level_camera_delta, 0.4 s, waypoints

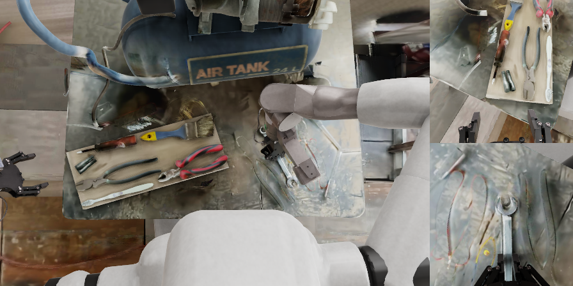R 167 1088 163, 12 96 -25, -89 0 -46, 12. L -421 977 109, 63 71 33, 47 -1 -88, 70. Camera 1100, 0 98 18, 100 0 0

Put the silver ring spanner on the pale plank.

R449405480501524500488 L500500500500500500501
